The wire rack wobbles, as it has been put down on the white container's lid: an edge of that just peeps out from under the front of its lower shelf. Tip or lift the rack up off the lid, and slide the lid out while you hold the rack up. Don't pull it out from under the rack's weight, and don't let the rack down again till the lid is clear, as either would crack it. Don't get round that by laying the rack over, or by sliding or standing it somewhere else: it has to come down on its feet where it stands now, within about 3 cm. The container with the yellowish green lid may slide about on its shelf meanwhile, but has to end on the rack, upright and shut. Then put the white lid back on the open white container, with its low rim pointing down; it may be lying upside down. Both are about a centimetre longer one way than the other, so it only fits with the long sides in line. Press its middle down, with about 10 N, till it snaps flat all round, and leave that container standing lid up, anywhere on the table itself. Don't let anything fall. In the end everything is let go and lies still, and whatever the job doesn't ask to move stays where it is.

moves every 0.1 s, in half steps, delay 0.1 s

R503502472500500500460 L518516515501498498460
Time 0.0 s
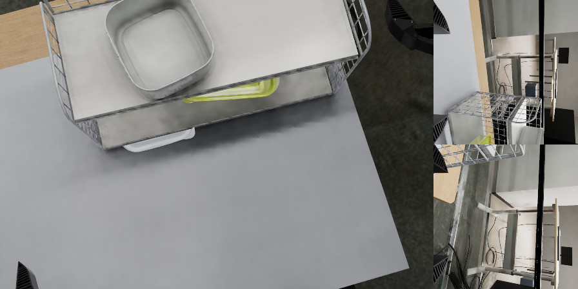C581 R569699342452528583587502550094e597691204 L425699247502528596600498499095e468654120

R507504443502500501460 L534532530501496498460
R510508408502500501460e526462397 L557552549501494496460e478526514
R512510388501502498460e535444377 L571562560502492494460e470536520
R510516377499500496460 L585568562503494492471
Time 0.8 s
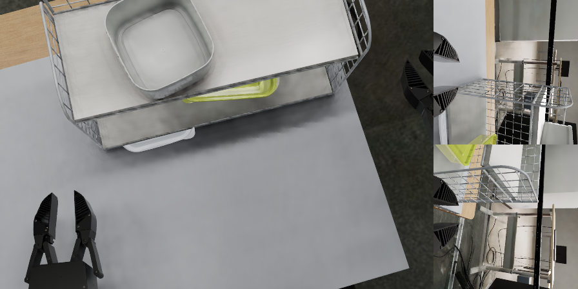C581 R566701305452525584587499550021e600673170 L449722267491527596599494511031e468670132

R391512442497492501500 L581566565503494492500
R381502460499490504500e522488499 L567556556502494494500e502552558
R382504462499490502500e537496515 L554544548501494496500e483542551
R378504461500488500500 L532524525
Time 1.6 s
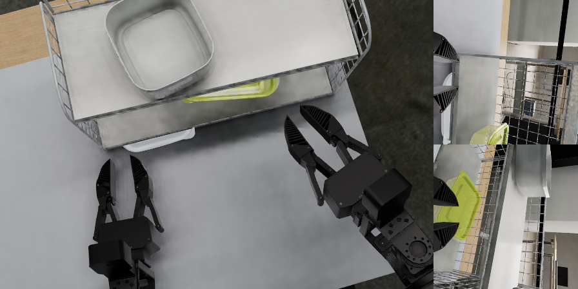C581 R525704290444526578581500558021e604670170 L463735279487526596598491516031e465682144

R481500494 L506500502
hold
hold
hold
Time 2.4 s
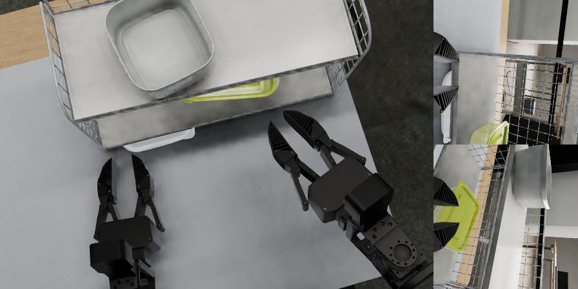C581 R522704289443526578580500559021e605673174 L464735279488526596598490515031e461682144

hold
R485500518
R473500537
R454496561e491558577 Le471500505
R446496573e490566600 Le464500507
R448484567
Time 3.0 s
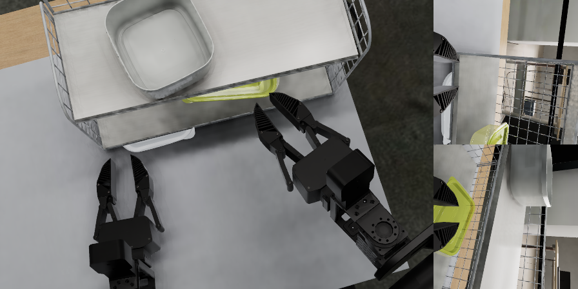C581 R515705299443527577580500559021e602681183 L464735279488526596598490515031e459682145

R456478555
R474472540e495524559
R488466530e511514554 Le473500506
R494466530 Le471500505
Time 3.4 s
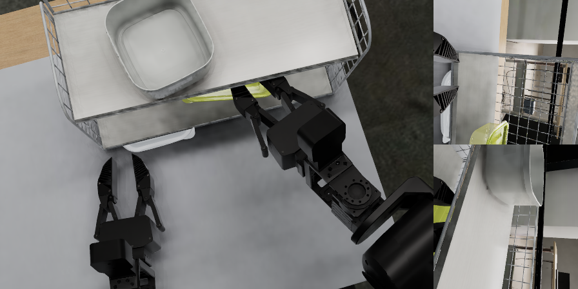C581 R509700308443527577580500560021e599688196 L464735279487526596598490516031e457682145

R491466533
R491466539
R492462544e498512556
R492464544e502510562 L493500515500502506500
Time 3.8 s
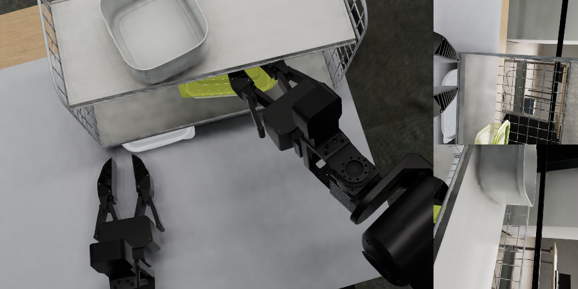C581 R507696314442528577580502560021e598690204 L464735279488526596598490515031e454683147

R492466544 L488500530498504512500
R494472538 L483500545499504515500
R494474532 L483500551499502515500
R498482518e509500530 L487502551499502508500
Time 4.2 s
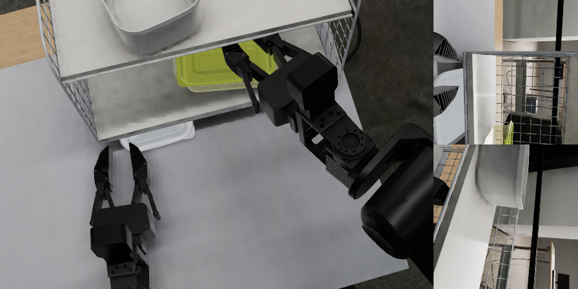C581 R506693321442528577580500560021e598692213 L461735287488526596599499513031e453685151

R499486508e518496523 L492500548e488518540
R501490504 L495508534
R499492504 L497512522
R499492502 L499516508
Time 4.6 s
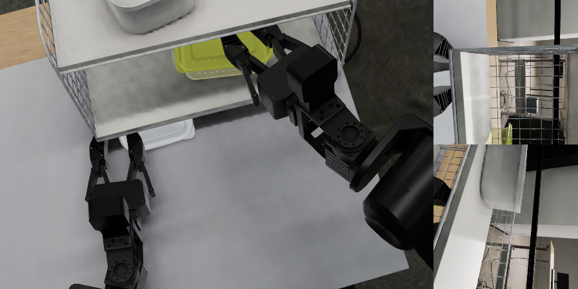C581 R506692322442527577580500560021e599691216 L460737294488526596599500512031e452688157

R499492502e513496511 L501512504
R499492502e513496511 L500508500
R501494503
hold
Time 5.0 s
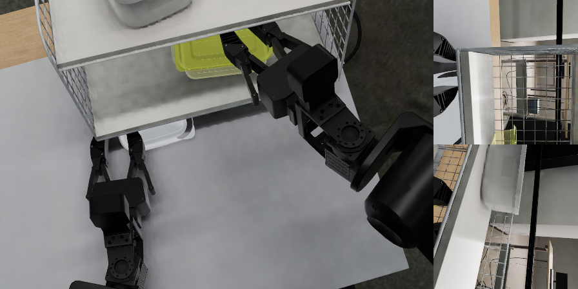C581 R506691322442526577580500560021e600691217 L460738294488526596599500513031e452689158

hold
hold
hold
hold
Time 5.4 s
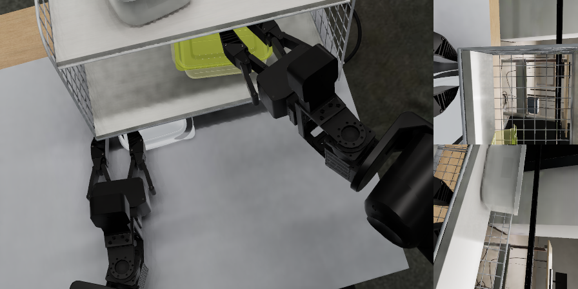C581 R506691322442526577580500560021e600691217 L460738294488526596599500512031e452689158

hold
hold
L500500500500498500469
L500500500500498500469
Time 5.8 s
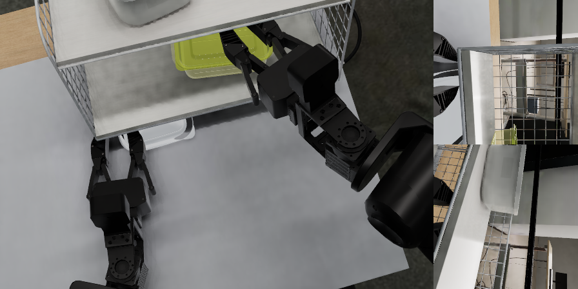C581 R506691322442526577580500560021e600691217 L460738294488526596599500513023e452689158

L502500501500500500478
hold
hold
hold
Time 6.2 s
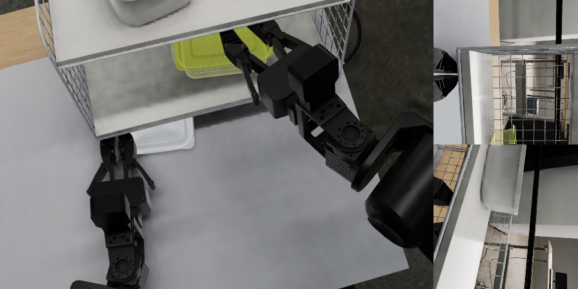C581 R506691322442526577580500560021e600691217 L460738294488526596599500513002e452688158

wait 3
L520500492500508500499
L541500486500516500499
L567500476500526500499
L582500471500530500499
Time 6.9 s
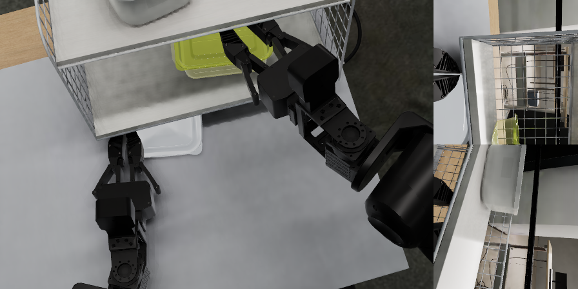C581 R506691322442526577580500560021e600691217 L467738292498526597600500502002e450688157

L587500468500532500499
L589500469500532500499
L591500476500532500499
L593498481498532499499
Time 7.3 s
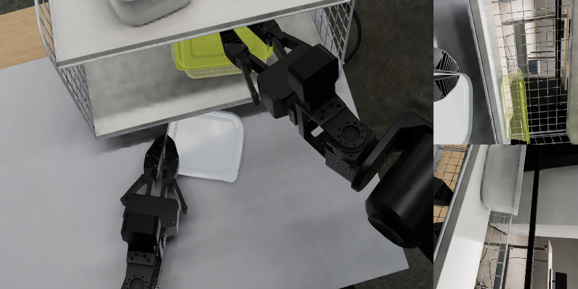C581 R506691322442526577580500560021e600691217 L485738287519526595598501480002e447686157

L594500491498532499499
L596498498500530500499
L596498509502528501499e520518530
L598498516501526498499e528522537
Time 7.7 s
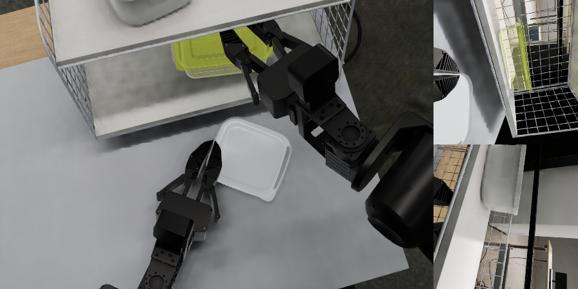C581 R506691322442526577580500560021e600691217 L505738286540526588591501459002e447688161

L596498522501524498499
L595498524500526500499
L597498524500526500499
L595498524502526501499
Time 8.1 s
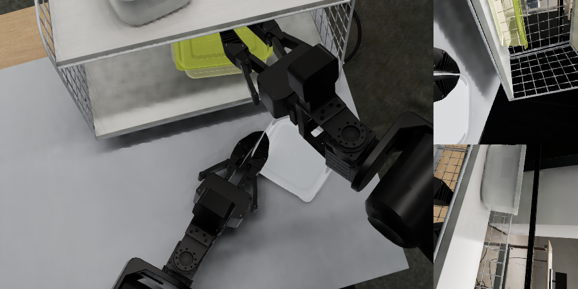C581 R506691322442526577580500560021e600691217 L524738290555526579582500443002e452692170

L596498522502526501499
L595498524500524500499
L580498520500520500499
L564498515500518500499e507504559
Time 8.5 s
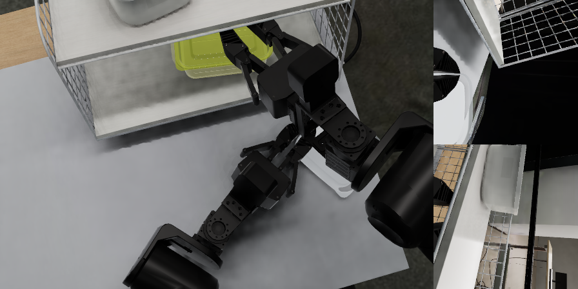C581 R506691322442526577580500560020e600691217 L543738294567526569571500430002e457695181

L532498511502510501499e495502539
L511498506
hold
hold
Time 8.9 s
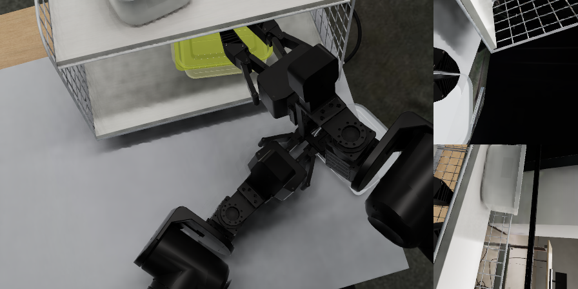C581 R506691322442526577580500560020e600691217 L547738295570526566568500427002e458695187

hold
L500498500501500498514
L500498500501500498511
L500498500500500500509
hold
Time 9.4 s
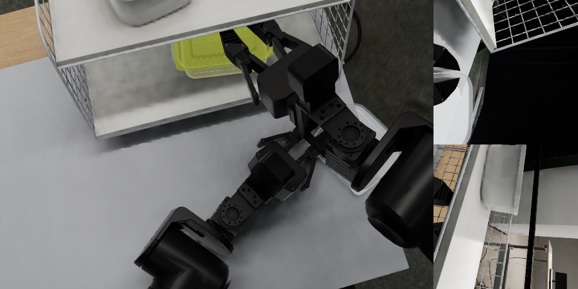C581 R506691322442526577580500560020e600691217 L547738295570526566568500427011e458695187

hold
hold
hold
L498486499
L498472499
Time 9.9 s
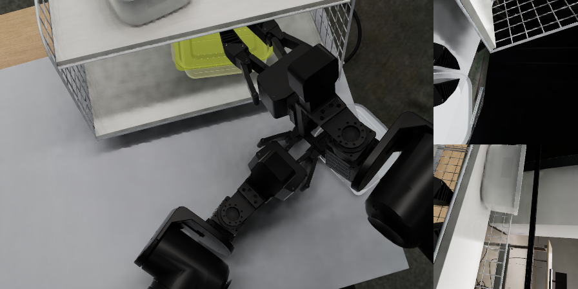C581 R506691322442526577580500560020e601691217 L547737295570526566568500427011e456695185

R501506490 L456468481501494498500
R504510480501498498500 L412474460501488498500
R508518469e529488478 L383484446500484500500e420472418
R509524461 L381476445501484498500e422462417
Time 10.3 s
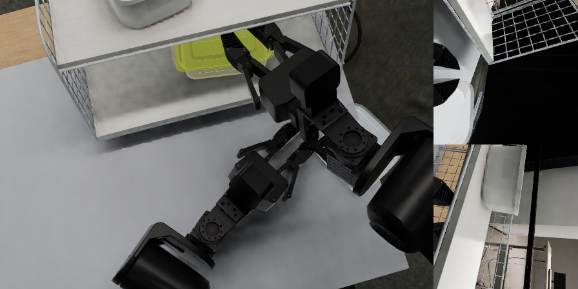C581 R507692319442525577580499560020e603690215 L533732289566525571573500432011e447692176

R510528459 L387446460501486498500
R509530461 L393418472503486499500
R509528467 L405388487506486496500
R506528468 L412384492506486496500
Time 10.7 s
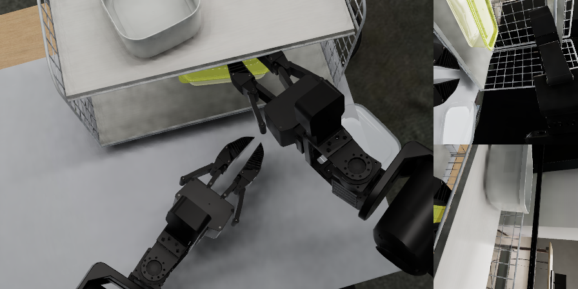C581 R508696312442526577580500560020e608688209 L511718282559523577580499439011e433683163

R508530469 L415378495505486497500
R508530471 L413380494505488497500e454444455
R508532475 L415380497507488498500e462444458
R511534480 L412382498504484499500
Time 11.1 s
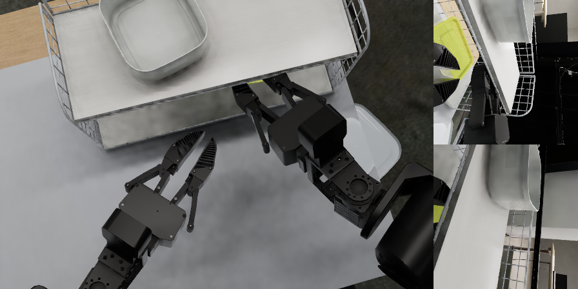C581 R510701307442525577580499560020e612685204 L493694282552519583585499447011e423673156

R530528460 L422386520499474502500
R548526434 L432388540496466505500
R572526429508490488500 L445402562494454504500
R589530437520482479500 L453416577494442506500
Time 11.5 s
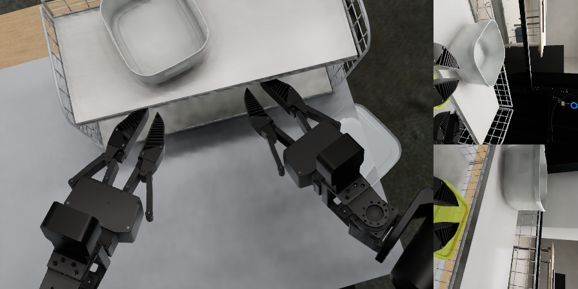C581 R518703297440523577578496562020e621676199 L477675289528525593596499472011e425674161

R609546452532476467500 L473448580495438503500
R618556462541472459500e583408511 L485464582500438500500
R627562469547472455500e563422519 L497492566497448497500
R628562469548472457500 L501496553496460499500e586524601
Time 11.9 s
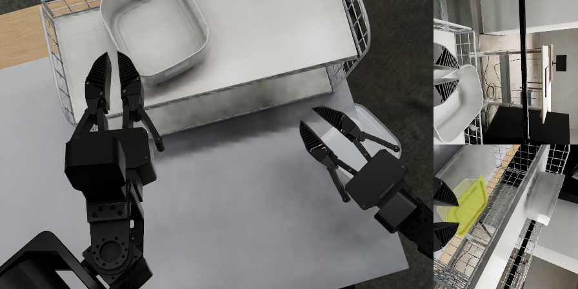C581 R539709289431516570560457568020e637660200 L471669304484529594599500517011e443692185

R630560472550474458500 L503498528496480499500e524504559
R629560474551476460500 L507498511
R623564474555476462500
R616570476560478461500
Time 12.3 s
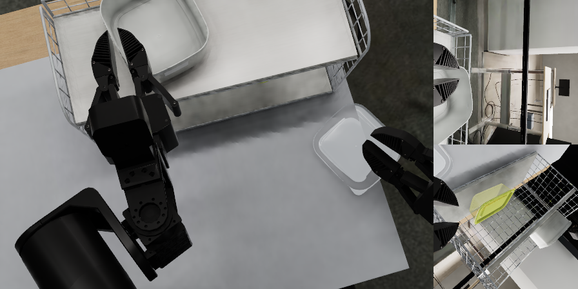C581 R563720282421509561531420552020e642654205 L471669307476531592597499526011e450694195

R590578478565480463500 Le477494507
R566586474568480466500 Le472492508
R542576476558486473500
R531564483547490480500
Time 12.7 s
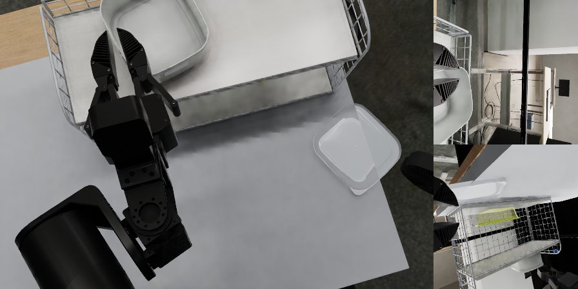C581 R577734277414502551504401510020e639660208 L471669307476531592597500526011e448693196

R516536491525496489500
R507516498506500496500
R504504499
R504502499
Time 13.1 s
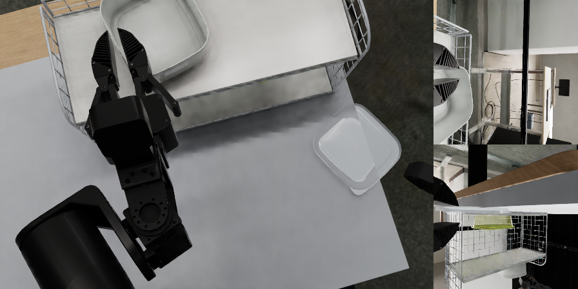C581 R579739276413500549500400499020e636665209 L471669307476531592597499526011e448693196

R503502499
R503504499
hold
hold
hold
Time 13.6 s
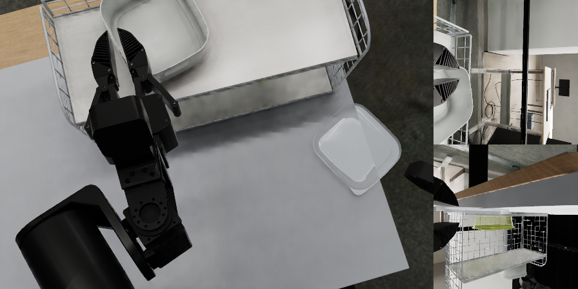C581 R579739276413500549499400499020e636665209 L471669307476531592597499526011e448693196

hold
R490504505499500502515 L496506511500492500522
R480508510499502502515 L493514521500486500522
R466508518499502502512 L496528524500484500517
R458506524500500500505 L494538525500482500507
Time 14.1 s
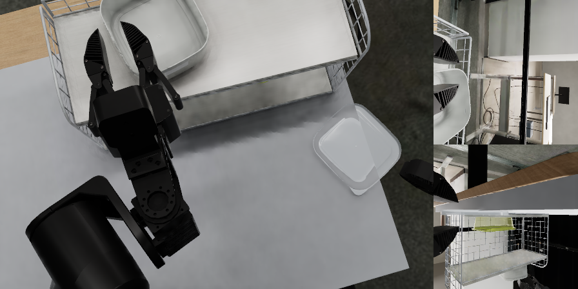C581 R576741277413500550500400500034e635667210 L469672310468530590594500534031e450693197

R460500525 L497538520500486500500
R466498518499500502500 L499532515499490502500
R480498508 L502518507
R491498503 L503506503
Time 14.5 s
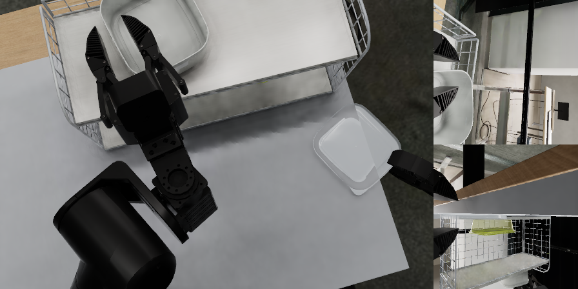C581 R570741281413500550500400500035e633669210 L469678313461530587591501541033e452694198

hold
hold
hold
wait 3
R500500500500500500465 L498500499499500497467
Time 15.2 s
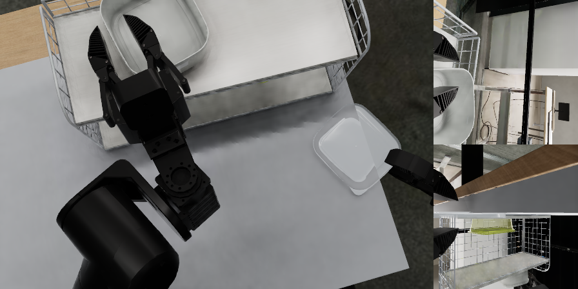C581 R569741281413500549500400500035e633669210 L469678314461530587591500541033e452694198

R500500500500500500465 L496500499499500497467
R500500500500500500473 L494500498501500498476
R500500500500500500491 L499502497500500500494
R500500500500500500495 L503488492
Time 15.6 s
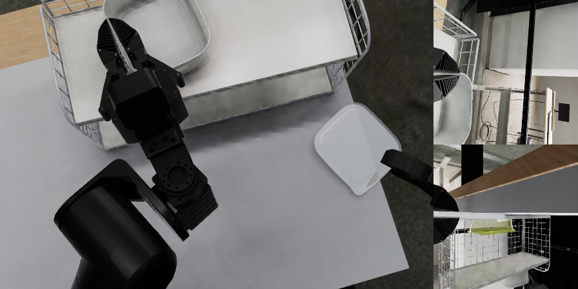C581 R569741281413500549500400500006e633669210 L468677314461531587591499541001e452694198

R500500500500500500495 L506474487
R502484494500500500495 L520472467501526498500
R504468489 L529476446501552498500
R507450479497500501495 L522486434502560501500
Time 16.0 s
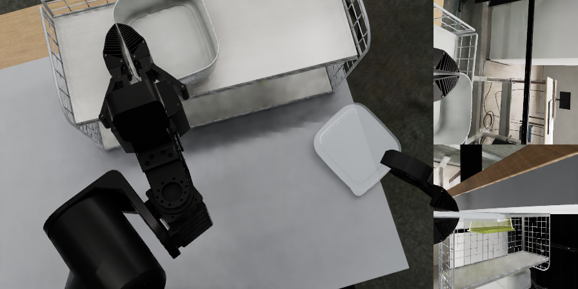C581 R569738280413500550500400501006e635666209 L473674307478532592597499523001e444691192

R509438473495500503495 L522490434502560501500
R501436471470496515495 L525496432499560502500
R496438473446494528495 L525496432501562503500e366390409
R493446477436492533495 L525500432501562503500e379370413
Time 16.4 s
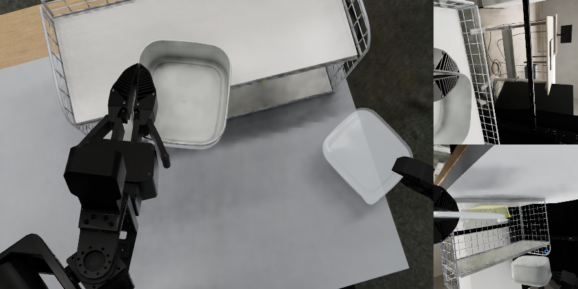C581 R569725275413500549512403522005e641657208 L480672294522530593597498477001e420677175

R491458476432490534495 L526508431499562504500
R491466478428490531495 L527528431499562502500
R491466482429492529495 L529550434499562502500
R490466480429492529495 L534588436495558503500
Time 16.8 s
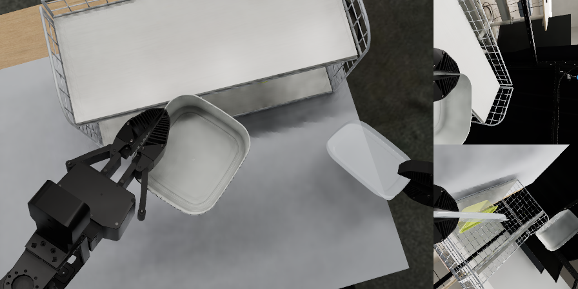C581 R567716272410502543531432567005e645651217 L488675280562529573576500435001e405658164

R489468475429492529495 L536606443497552501500
R487472475427492528495 L538620450496546499500
R486476474425492528495 L536622457496540499500
R479480474426492526495 L536620463498536499500
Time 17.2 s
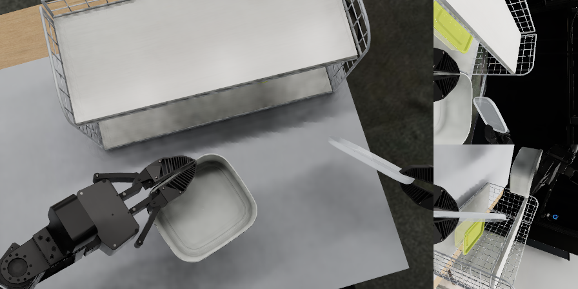C581 R565710269408504538537483591006e647645225 L495698270583530547549501413002e407661165

R477482473426492526495 L537620464498536499500
R474486472425492523495 L530606472498530499499
R471490473423492523495 L522590480498524499499
R467492478423494523495 L512566489498512499499e537542515
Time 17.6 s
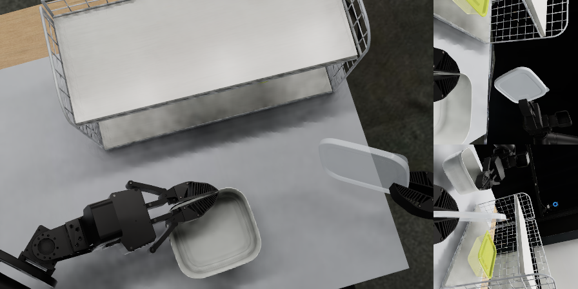C581 R561708265405507531531539587006e648637232 L501719263591531527528501404002e415672170

R465494480423494521495 L506550496e532530505
R462494481424494519495 L503532499
R464492482426494519495 L501528498
R463492483425494517495 L503514499
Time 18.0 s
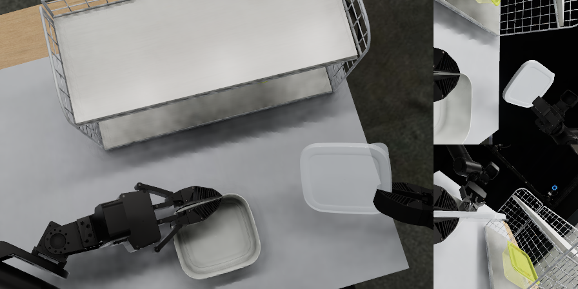C581 R555708261403509523520583551006e649629238 L502727263591531526527500404002e419677171

R465494486425494515495
R470492490439496513495
R475494492451496509495
R486496497473496504495
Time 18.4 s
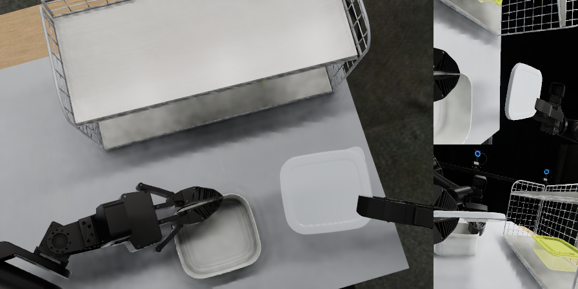C581 R549708259402510516511599507006e648625241 L502728263592531526527500404001e420678171

R495496503
hold
hold
hold
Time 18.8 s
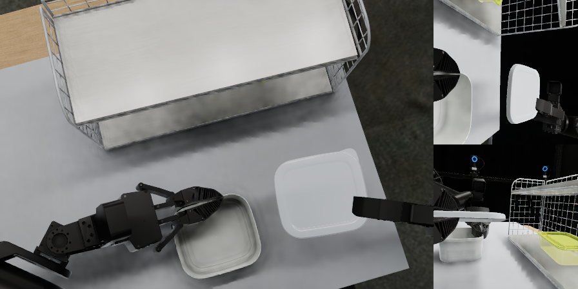C581 R548707259402510515511599505006e648625242 L502728263592531526527500404001e420678171

L499500497500502500524
L499500497500502500524
L499498502501500498520
L499498502501500498508
hold
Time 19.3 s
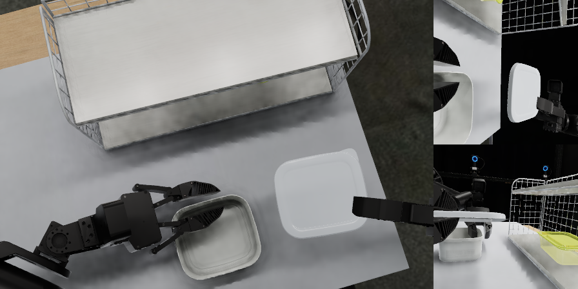C581 R548707259402510515511599505006e648625242 L502728262592531525527500404023e420678172

hold
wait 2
L498486499
L498470499
R485504495 L485454495
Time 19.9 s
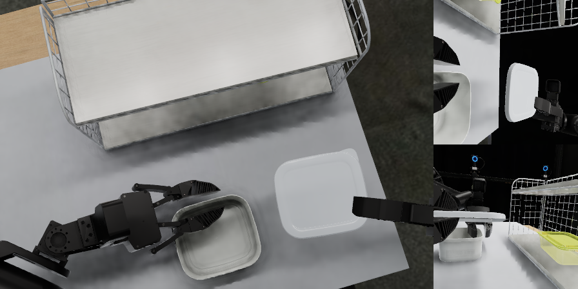C581 R548707259402510515511599505006e648626241 L502725262592530525526499403023e418676171

R468506489501496498495 L475446492502498501500
R448506485500494500495 L441458480501492503500
R437506485502494501495 L417472466499490502500
R432508483501494503495 L398486457499488502500
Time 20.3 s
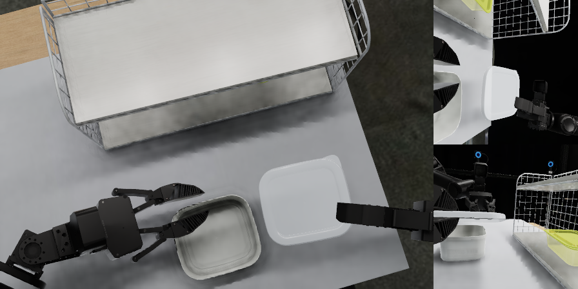C581 R540710256401512511513599505006e648632238 L491716259591530529530500405023e411666166

R432508483499492502495 L399488455499488502500
R434508484500492500495 L395494454497488503500e468422462
R435508487502492501495 L395494454497488501500e475424468
R443506487 L412496460497488501500
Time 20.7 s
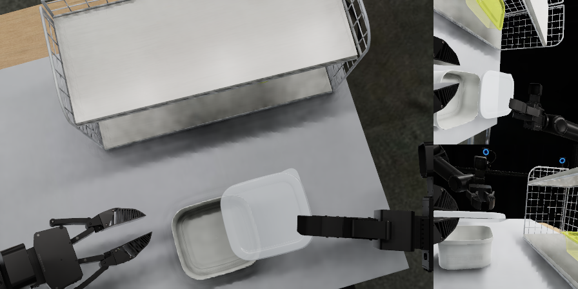C581 R526712252401512505513599506006e646643233 L471712251588529537538500408023e403651160

R454506493502496501495 L427500467497490503500
R476504496 L463500479
R492500499 L486504491
Le504506495
